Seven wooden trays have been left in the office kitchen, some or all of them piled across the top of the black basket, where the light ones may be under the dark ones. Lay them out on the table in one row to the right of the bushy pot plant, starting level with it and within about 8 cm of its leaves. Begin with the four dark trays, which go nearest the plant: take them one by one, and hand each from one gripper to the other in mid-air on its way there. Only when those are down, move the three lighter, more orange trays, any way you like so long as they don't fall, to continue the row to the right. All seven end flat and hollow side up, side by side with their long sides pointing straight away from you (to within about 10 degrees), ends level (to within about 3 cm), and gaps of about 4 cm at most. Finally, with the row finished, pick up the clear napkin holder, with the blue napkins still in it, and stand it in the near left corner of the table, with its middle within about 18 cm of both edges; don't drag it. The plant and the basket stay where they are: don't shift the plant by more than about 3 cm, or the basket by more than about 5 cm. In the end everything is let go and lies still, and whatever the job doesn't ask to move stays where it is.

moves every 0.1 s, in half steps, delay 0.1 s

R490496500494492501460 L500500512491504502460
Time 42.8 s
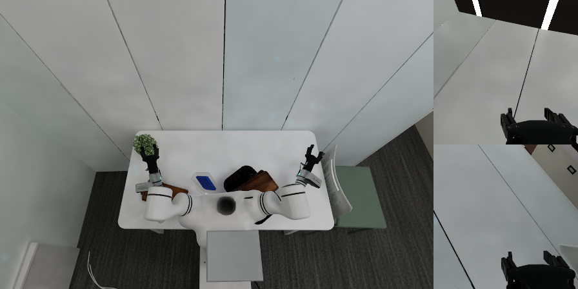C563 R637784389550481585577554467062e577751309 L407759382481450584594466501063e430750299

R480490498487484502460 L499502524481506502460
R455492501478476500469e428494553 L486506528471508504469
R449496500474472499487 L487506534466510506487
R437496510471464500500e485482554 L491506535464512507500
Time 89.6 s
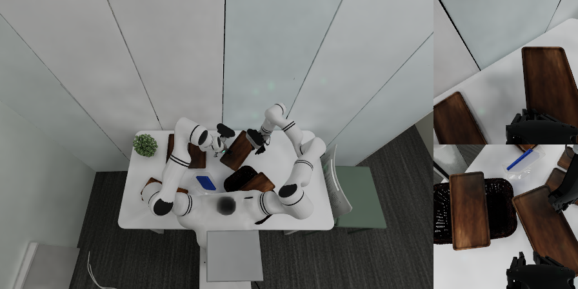C563 R548778380485598490445500583018e592710349 L511790390524591535583500443006e478665345

R490530435497494504500 L461526511500476500495
R490530435 L462526509500478500495
R490530435498496502500 L457526510500476500495
R492530439498494502500 L460526508498476502495e508518502
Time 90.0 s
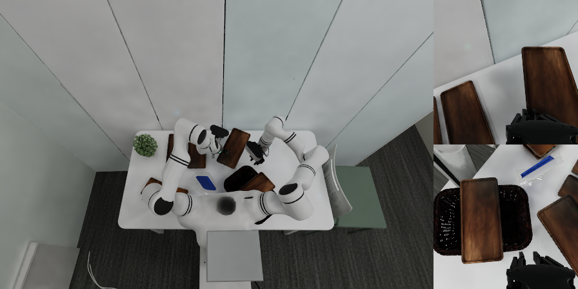C563 R546784367484598489442500581018e596718342 L503795393518590539591500459006e477669347

R490530439 L455528510498474502495e514522501
R490532437500496502500 L456528514500472500495
R493524454 L466524508500482502495
R494522466 L461528511500478500495
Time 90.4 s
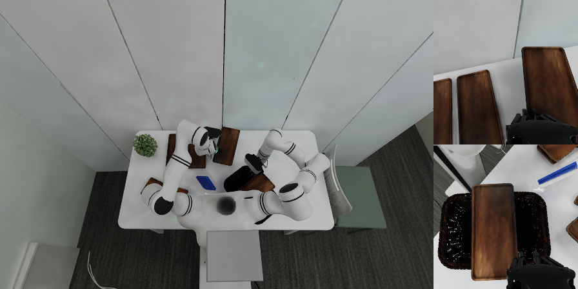C563 R544790354484598487439500579018e599724336 L494800395510591541597500477006e478673348

R494524468 L453536513500468500495
R496516479 L462526507500478502495
R497506493 L487532493498490500495
L487540493498490500495
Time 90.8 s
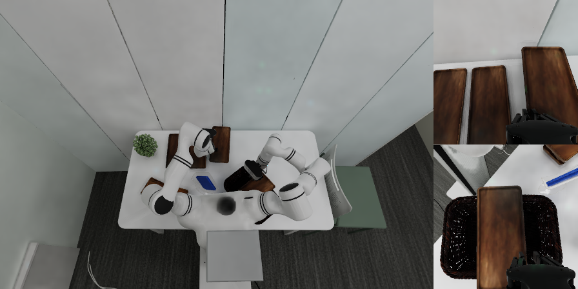C563 R544793349483598487439500579018e600727333 L486805398503590543600500493006e479679349

L481540492498490500495
L485532495500492500495
L490522498
L497520495
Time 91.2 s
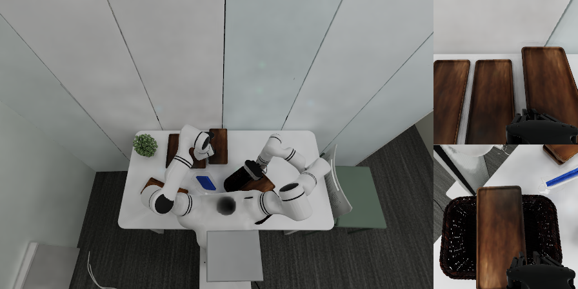C563 R544794349483598487439500579018e600727332 L484812397500591542600500500006e479685350

L497518495
L499516494
L499514494e507512497
L501514496500498500495
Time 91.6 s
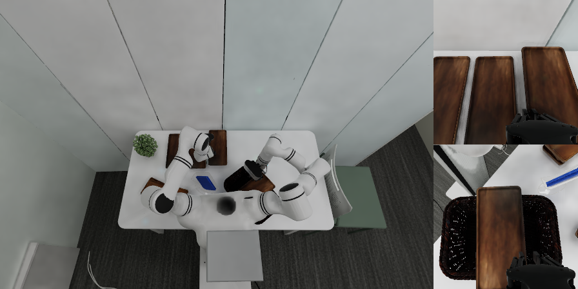C563 R544794349483598487439500579018e600727332 L483815397500591542600500501006e478688350

L501514496
L501512494
L497508495
L498504498
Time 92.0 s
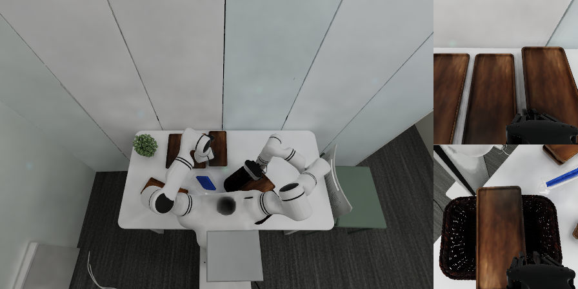C563 R543794349483598487439500579018e600727332 L483817396500591542600500501006e480690350

hold
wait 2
R500510500500498500500 L502510500
R500522500 L500520500
R500526500 L497526495
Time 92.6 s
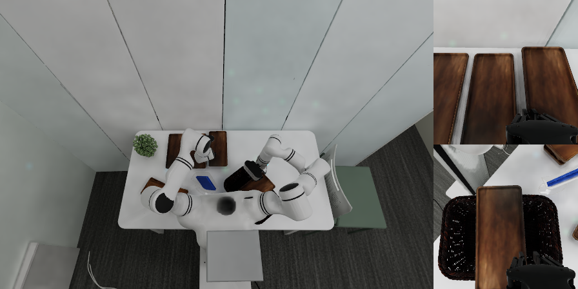C563 R543795349483598487438500579018e599727332 L483819396500590543600500501006e480691350

R500526500 L497528493
R500522500 L498522498500500502495
R500518498 L497518495
R500512500498500502493 L499510496500500502514
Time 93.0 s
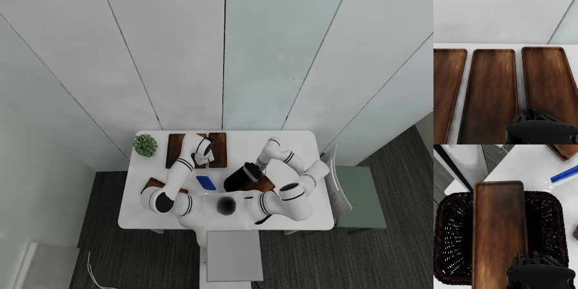C563 R543800349483598487438500579018e599729330 L483823396499590543600500501006e480696349

R500508500498500502493 L498504498500500502508
R500504502500500500485
R499502504502500500489 L501502496e491498506
Le491498506
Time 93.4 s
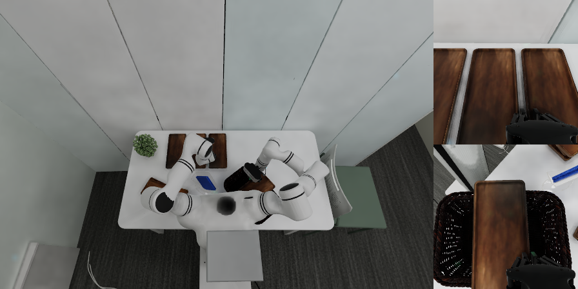C563 R543801349483598486438500578006e599730330 L483824396499590543600501500014e481697348

L496500499
hold
L500486498
L500470498
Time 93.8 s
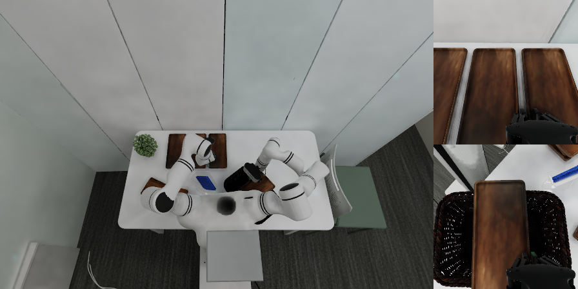C563 R543801349483598486438500578006e599730330 L483824396499590543600501501014e480696349

R500494502 L510450500500508498504
R500488502 L523438496500514498500
R502474513 L531434498502522500500
R502464521 L542436496502530500500
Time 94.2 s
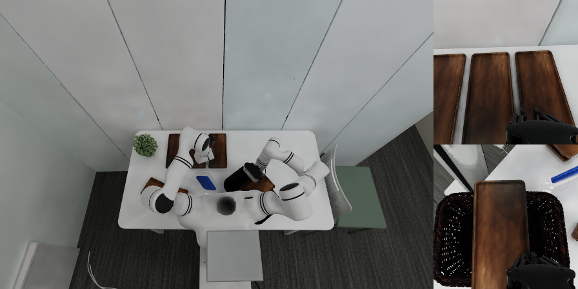C563 R543799349483598487438500579006e599729330 L486814394502591542600501494017e478686350

R502474519 L532454494502522498500
R505478536500502498496 L529458496502520498500
R507476556500504498496 L533456488500526500500
R505476558502504498496 L534460491500522498500
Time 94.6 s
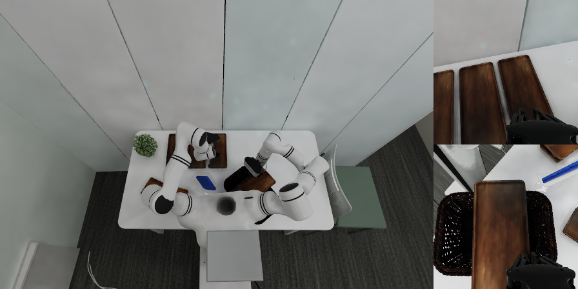C563 R544794356483598487439500579006e598725335 L492804391509591541597501476017e477677350

R504476554500504498496 L533462490500520498500
R506474562500504498496 L535460489500524500500
R505472566502504498496 L537458489500526500500
R504472564502506498496 L537458487500524498500
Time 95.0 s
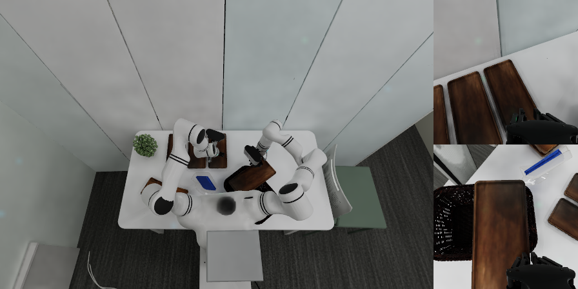C563 R545790368484598488442500581006e594720342 L499797389516591539591501460017e475669348

R503470566e469474533 L537456487500524498500
R503472566502504498496 L535458489500524498500
R502474564500506498496 L539454487500528498500
R501472566500506500496 L544450482500530500500
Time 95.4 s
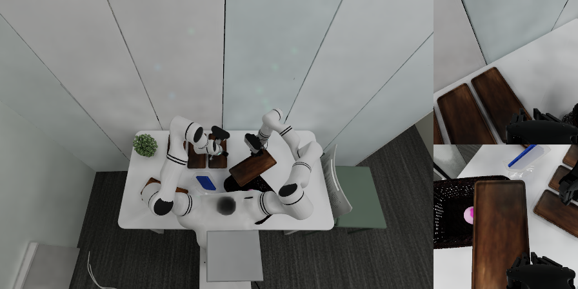C563 R546785381485598489445501584006e589715348 L506788386523591535583500444017e474662346

R498476551 L535460489500522498500
R499480538502502498496 L535460489500524498500
R502484533 L535458487500526500500
R500486531 L537458489500524498500
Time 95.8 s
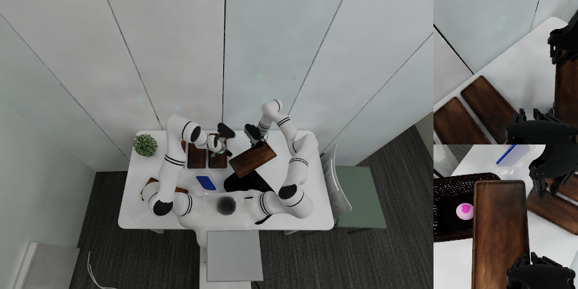C563 R547781391485598490448501585006e583709353 L513780383529591530571500430017e473656343

R499492516 L531466490500520498500
R497494505 L526474493500516498500
L524478494500514498500
L518482493500510498500
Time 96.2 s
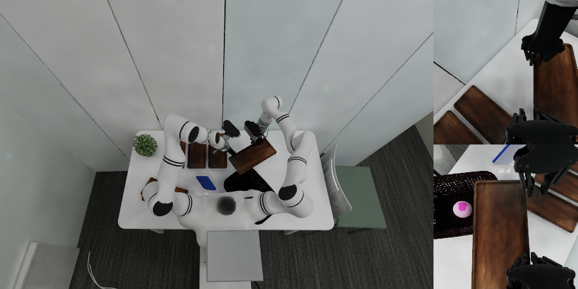C563 R547780394485598491448500585006e581706355 L518774381533591525561500421017e472652340

L517484495500508498500
L515486497500508498500
L511490498502506498500
L513496496502506498500
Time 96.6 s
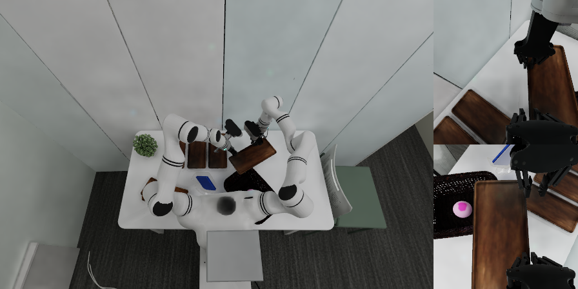C563 R547780394485598491448500585006e581706355 L520772380534591524557500418017e471651340

L515498495500510500500
L517498495500510500500
L513498494500508498500
L509500494
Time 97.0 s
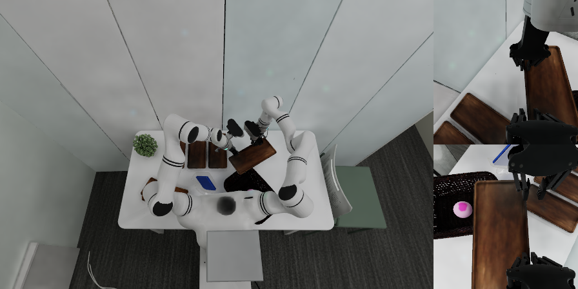C563 R547780394485598491448500585006e581706355 L522772380535591522553500415017e472651340

L506498499
L506498499
L506498499
L506498499
L506498499
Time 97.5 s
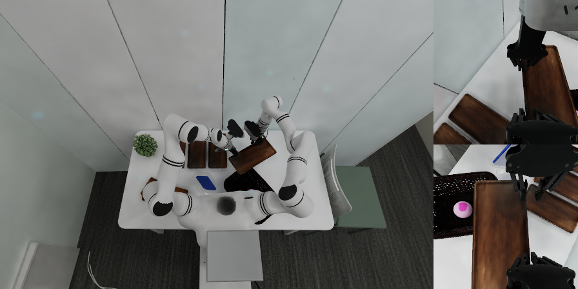C563 R547780394485598490448500585006e581706355 L522772379536591522552500415017e472652340

hold
hold
hold
hold
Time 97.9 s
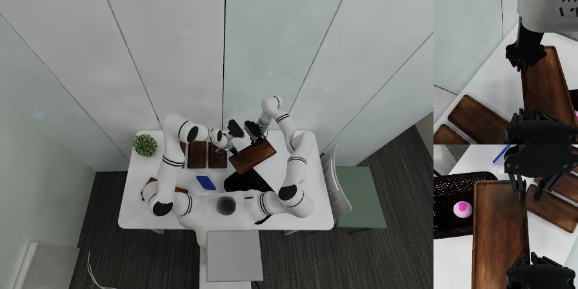C563 R547780394485598491448500585006e581706355 L523772379536591522552500414017e471652340

hold
L500510500
L500520500
L498518498
L498516498
L498516498
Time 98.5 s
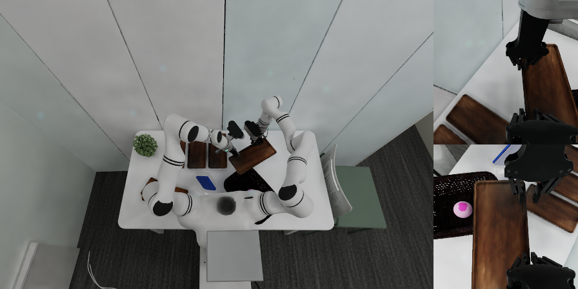C563 R547780394485598491448500585006e581706355 L523774379536590522552500415017e472654342

L498518498
L499514496
L499512496500498500500
L498512498
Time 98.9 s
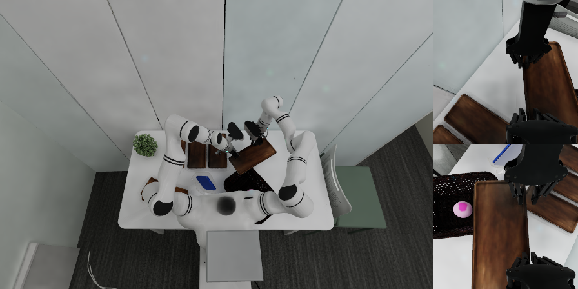C563 R547780394485598491448500585006e581706355 L523777379537590522552500415017e472656343

L497514495
L499510496500500500493
L500508498500500500493
L499506496498502500485
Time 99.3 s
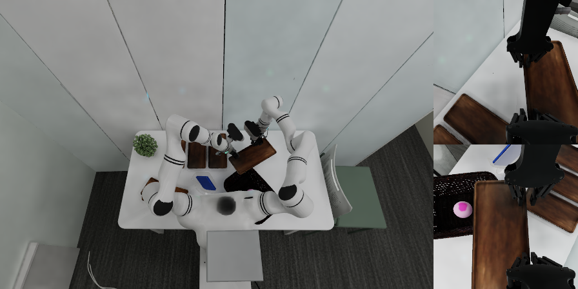C563 R547780394485598491448500585006e581706355 L523779379537590523553500415013e472657344

L498504498498502500489
L498502500500500500495
L498500498500500502495
L498500498500500502495
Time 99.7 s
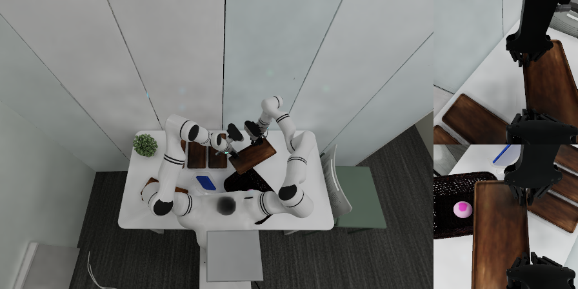C563 R547780394485598490448500585006e581706355 L523779379537590522552499415006e471657344

hold
hold
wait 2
R502500500500502500514
R502500500500502500514
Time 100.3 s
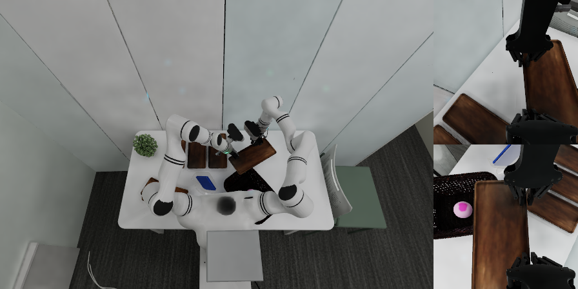C563 R547780394485598490448500585007e581706355 L523779379537590522552500415006e472657344

R500502500502500500510
R500502498
hold
hold
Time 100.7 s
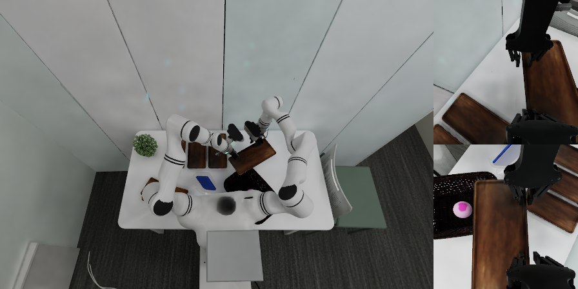C563 R547780394485598491448500585018e582706354 L523779378536591522552500415006e472657344

hold
R500484500
R500470502
R515460497 L497504505500494500495
R531460490 L496508509500486500495
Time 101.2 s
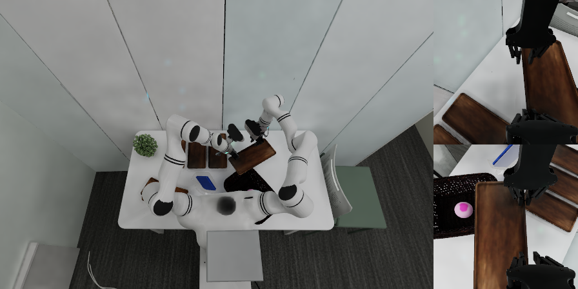C563 R547776394485598491448500585018e583705354 L523779379536590522553500415006e473657344

R552466484 L496512509500482500495
R563474480 L498514510500480500495
R554482484 L496514509500482500495
R554484484 L498514512502480500495
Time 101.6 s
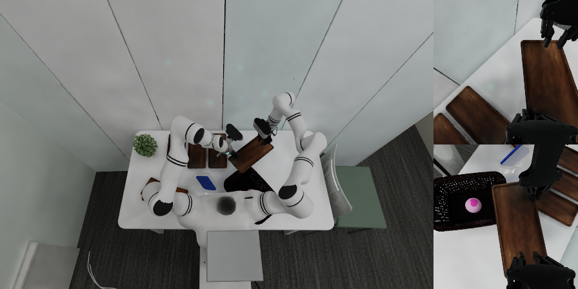C563 R557770391485599492448499585018e590702352 L522782381533591527564499423006e476659342

R561482479 L497516516502474500495
R561486481 L498516512500478500495
R559486481 L495520513500476502495
R561484479 L494522521500468502495
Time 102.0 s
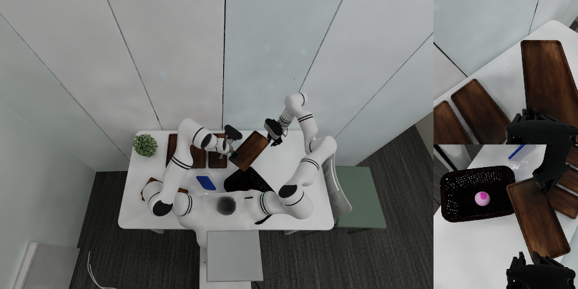C563 R569766388485599492448499585018e598701348 L520785384527590533577499437006e483661340

R542490486 L500516508500482500495
R529494489e521480486 L497518505500482500495
R529492489e524478484 L493522517500468500495
R524492494 L495526517500464502495
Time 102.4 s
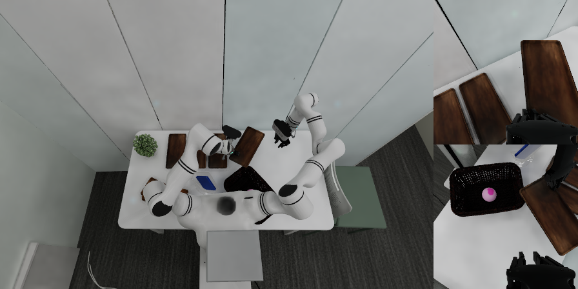C563 R577764385485598491448500585018e603698344 L519788388520590538589499454006e491666335

R509498498 L498528512500466502495
L496530511500468502495
L494530511497468504495
L493550503497470504495
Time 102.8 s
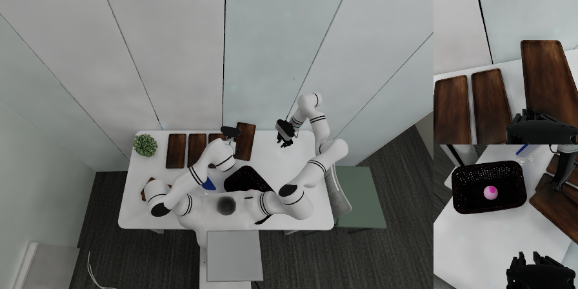C563 R580763385485599492448499586018e605697343 L518793393509590542598499481006e502676325

L493572493497474504495e514578489
L489562484497484504495e498544510
Re504486499 L488548487
Re504484499 L499544494500500502495
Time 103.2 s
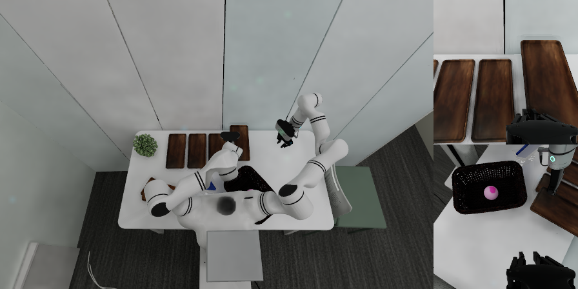C563 R580764384485598491448500585018e605697343 L516804392501591542600499499006e505689323

R498496502 L500544492500498502495
L495536493
L497526495
L498520498
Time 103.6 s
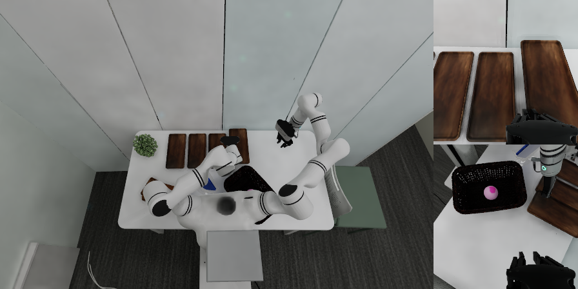C563 R580763385485599492448499585018e605695343 L516812390500591542600500502006e502692328

L501518496
L499516496
L497514495
L497512495
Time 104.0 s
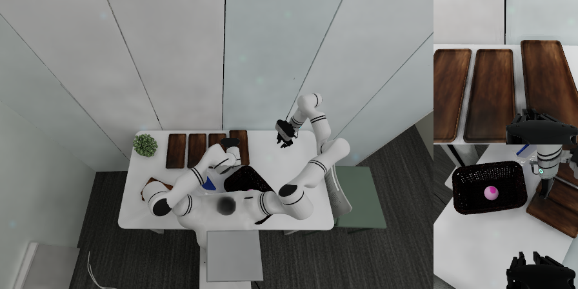C563 R579764384485598491448500585018e606695343 L517815390500591542600500501006e500694331

L498512498
Re502488500 L498512498500498500495
Re502488500 L496510497
R501496504 L496504499
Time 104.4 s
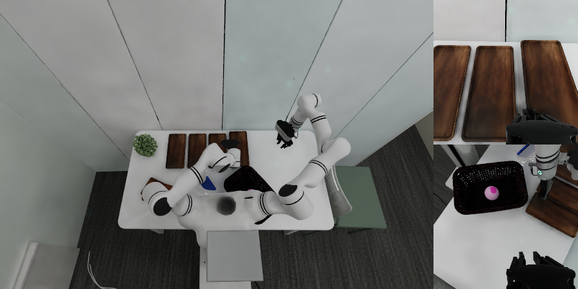C563 R580764384485598491448500585018e606694342 L517817389500591542600499502006e499696333

hold
hold
hold
hold
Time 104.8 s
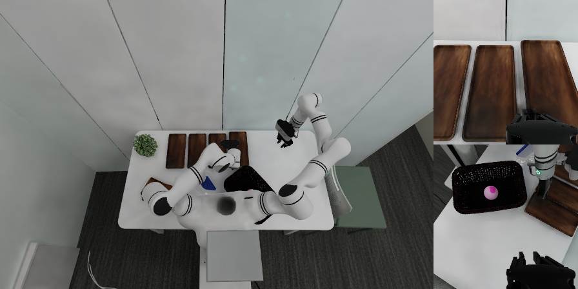C563 R580764384485599491448500585018e606694342 L516818389500591542600500501006e498696333

hold
hold
hold
L502510502
L501520504
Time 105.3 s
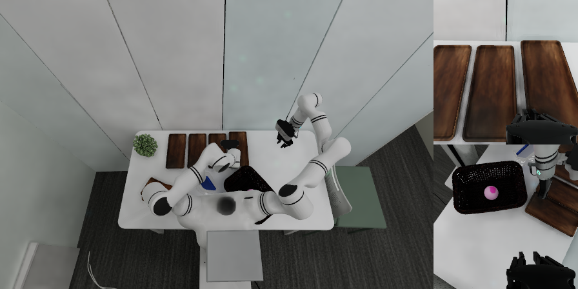C563 R580764384485598491448500585018e606694342 L517818389500591542600499501006e498697334

L496524501502502502495
L494526501
L496522501
L492518500
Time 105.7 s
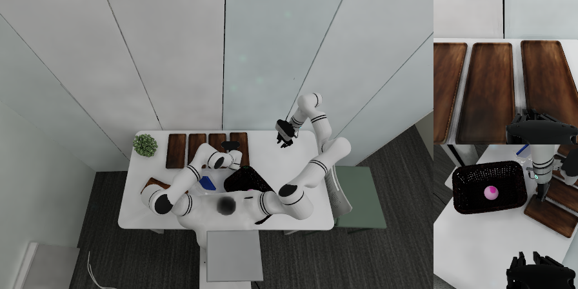C563 R580764384485598491448500585018e606694342 L517822389500590543600500501006e492702339

L494510499500498500514
L496504499500498500508
L498500498
hold
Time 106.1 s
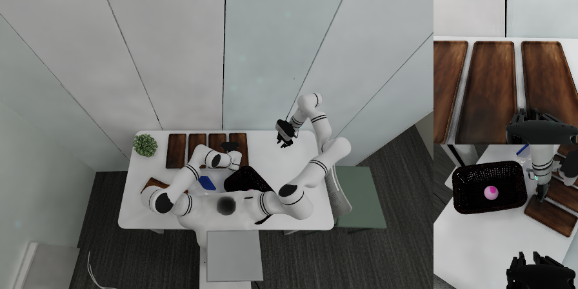C563 R580764384485598491448500585018e606694342 L517824390500590543600500502014e490704340

hold
L499502496
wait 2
L500486500
L500472500
L502444509502500498504
L504426511
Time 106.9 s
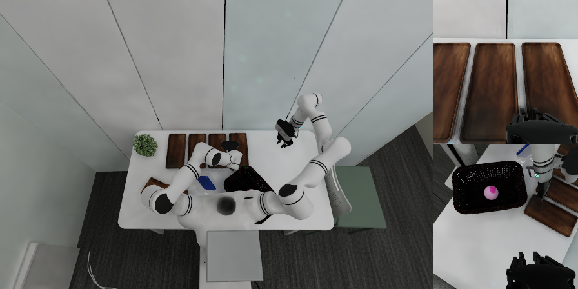C563 R580764384485598491448500585018e606694342 L516820389499590543600500502014e490699341

L506402520e482416521
L506388522e471410523
L498380532
L498380528
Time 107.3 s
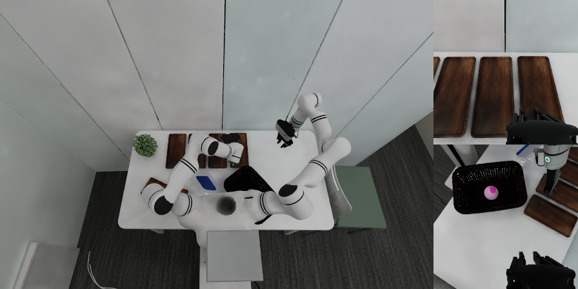C563 R580764384485598491448500585018e606694342 L516801390500590543600500500017e487683344

L500382522
L498382520502500498500
L473400503500512500500
L448418486500522500500
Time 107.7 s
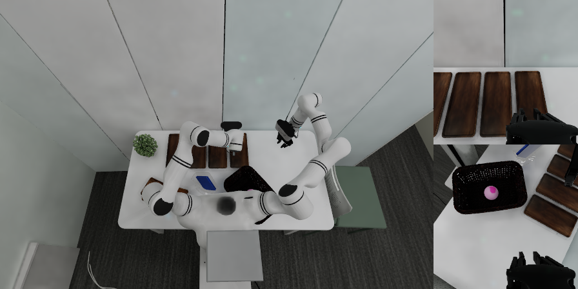C563 R580764384485598491448500585018e606694342 L515778393501590543600500498017e479666345

L441458478500526498500
L447492477501526496500
L452508472498524498500
L455512471498524498500
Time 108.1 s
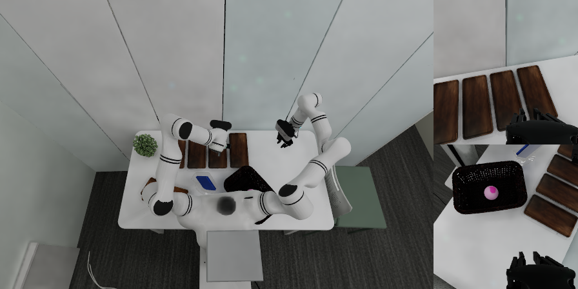C563 R580764384485598491448500585018e606694342 L503772387508591541598500479017e466654344

L449516470500526500500
L449518468500526500500
L451518470498526500500
L445520469498526500500
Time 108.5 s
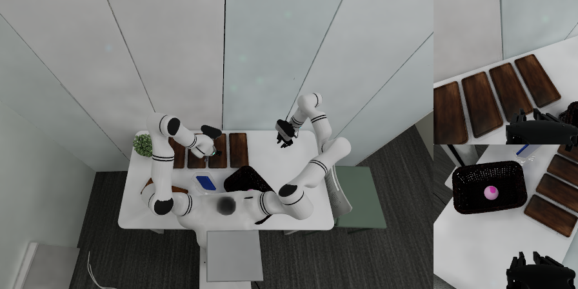C563 R580764384485598491448500585018e606694342 L493775380516591538592500461017e455653345

L445520469498522500500
L445520469498522500500
L443520468500524500500
L443520466498522502500
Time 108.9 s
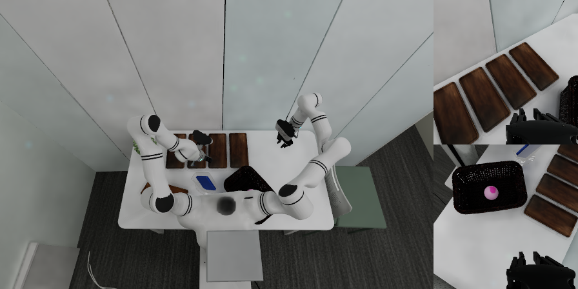C563 R580764384485598491448500585018e606694342 L482780372523591533582500443017e438657348

L443520466498522502500
L444520464498524500500e415524477
L444522464498522500500
L443522466498520500500
